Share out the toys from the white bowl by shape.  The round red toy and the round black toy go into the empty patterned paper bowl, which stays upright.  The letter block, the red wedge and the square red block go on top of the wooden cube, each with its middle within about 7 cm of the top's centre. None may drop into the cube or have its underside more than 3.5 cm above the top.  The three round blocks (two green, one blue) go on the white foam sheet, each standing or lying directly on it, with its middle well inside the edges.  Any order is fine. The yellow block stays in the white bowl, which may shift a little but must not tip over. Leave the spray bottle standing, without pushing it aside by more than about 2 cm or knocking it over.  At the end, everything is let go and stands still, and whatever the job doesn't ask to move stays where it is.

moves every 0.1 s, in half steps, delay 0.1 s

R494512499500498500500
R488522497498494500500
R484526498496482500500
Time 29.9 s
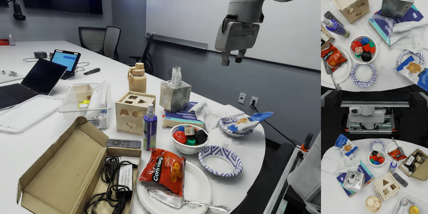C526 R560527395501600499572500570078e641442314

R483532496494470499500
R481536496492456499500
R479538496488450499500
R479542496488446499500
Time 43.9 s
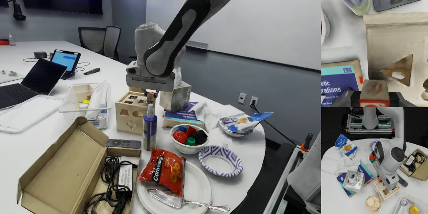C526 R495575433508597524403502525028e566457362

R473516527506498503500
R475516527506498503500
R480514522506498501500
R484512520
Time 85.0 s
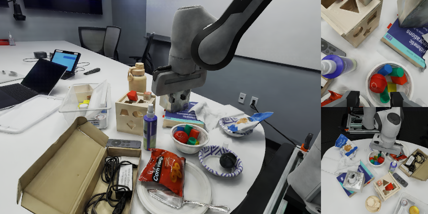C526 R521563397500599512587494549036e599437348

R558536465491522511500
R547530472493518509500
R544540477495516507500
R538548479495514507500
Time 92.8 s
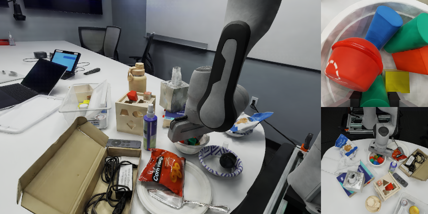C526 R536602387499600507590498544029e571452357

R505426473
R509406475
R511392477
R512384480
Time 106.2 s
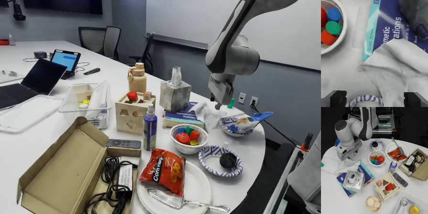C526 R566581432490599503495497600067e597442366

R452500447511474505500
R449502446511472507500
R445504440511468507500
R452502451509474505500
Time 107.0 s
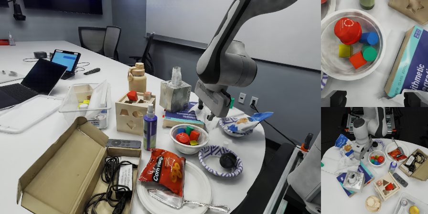C526 R549583411484599507468488594067e593442361

R457510461508476503500
R462512468506478503500
R455518463506476503500
R451522459506476503500
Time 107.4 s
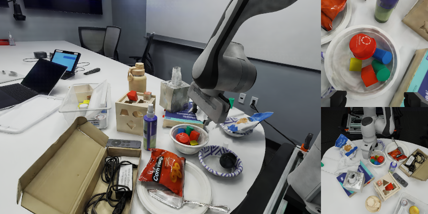C526 R544583404482598508459485590067e591442359

R458522469506482503500
R463526474504484502500
R465526480504486502500
R468526484502486502500
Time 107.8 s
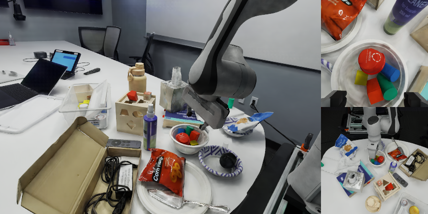C526 R538584397480597510450481585067e589442359

R468524486502488502500
R471524489500490502500
R473522495500490502500
R473520497500492502500
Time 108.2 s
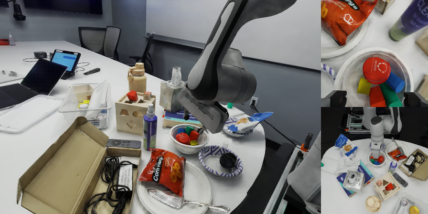C526 R536585393479597510446480582067e587443361

R472520499500492504500
R470520498500492504500
R472520499500492504500
R476520503500494502500
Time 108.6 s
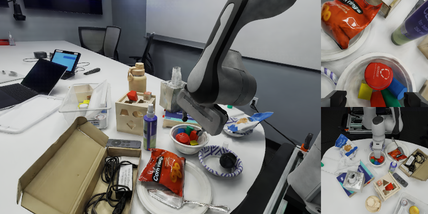C526 R534586390478597510444479580067e587444362

R479518509
R479516511
R477514511
R477514511
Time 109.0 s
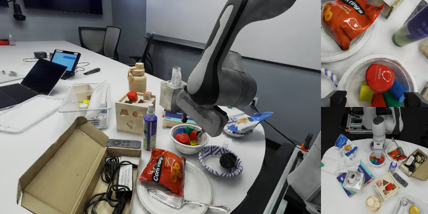C526 R534587390478597510443479579067e586445363

R481514510
R487514508
R493510507
R498504504
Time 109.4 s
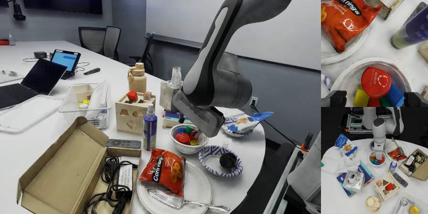C526 R531589391477597510442478578067e584446365

hold
R502494502
R502492500
R502492500
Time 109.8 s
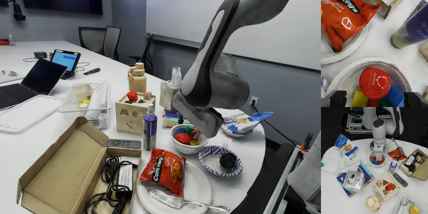C526 R531589391477597510442479579067e584447366

R502492500
R502492500
R502492500
R502492500
R502492500
R504494500
R504496498
R505498495
R505500495
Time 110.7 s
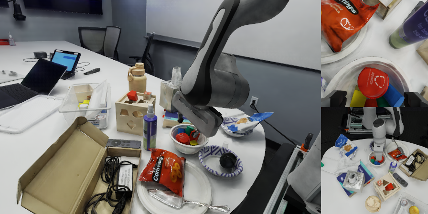C526 R531588392477597510442478578067e584447366

R505500495
R504500496
R502500496
hold
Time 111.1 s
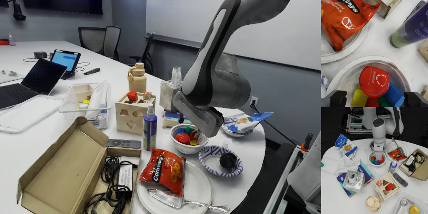C526 R531588392477597510442478578067e584447366

hold
hold
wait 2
R498504500498502498500
R496508502498506496500
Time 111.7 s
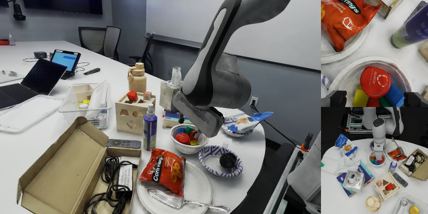C526 R531588391477597510442479578067e584447365

R495512505496508496500
R489514505498510496500
R482514504496512496500
R481518506495512495500
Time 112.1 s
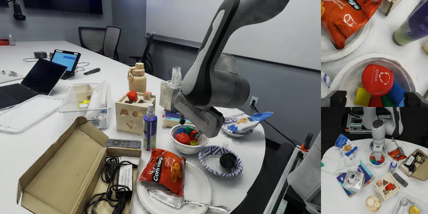C526 R532590392480598508443482580067e582447363

R479520507495514493500
R479522507495514493500
R479534507498512496500
R479542507500508498500
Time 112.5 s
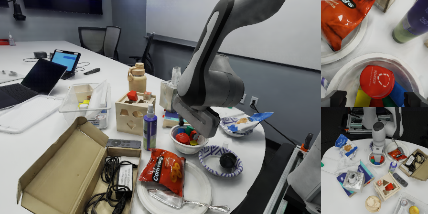C526 R531592392483598506446486583067e579447361

R483552508
R487560514
R488562516502504498500
R488560516
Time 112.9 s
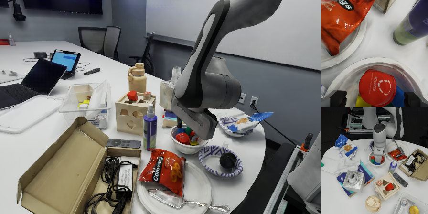C526 R530595391484599504448488584067e577449363

R488554516
R486550514
R487546514
R489540511
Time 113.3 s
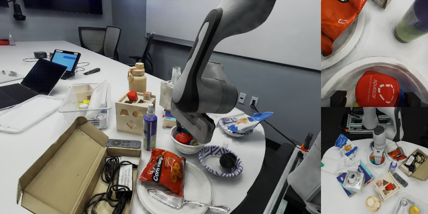C526 R530598392484599504449489585067e575452366

R491536509
R491532509
R493532507
R493530509
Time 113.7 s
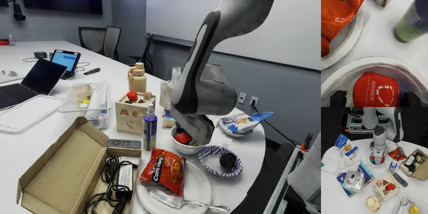C526 R529599392484599504449488585067e574453368

R493530509
R495530507
R498528504
R500520502
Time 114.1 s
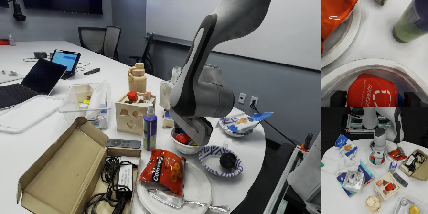C526 R528601393484599506448487584067e573455369

R502510500
R504504498
R506502497
R505502495
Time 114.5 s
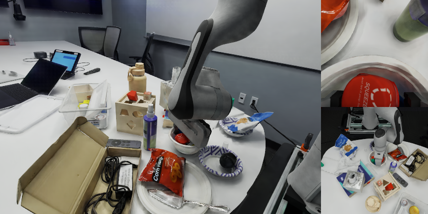C526 R528603393484599506448486584067e571457370

R505502495
R504500496
R504500496
R504500496
R504500496
R504500496
R504500496
R504500496500500500494
R504500496500500500494
R502498498500500500489
R500496500500502500489
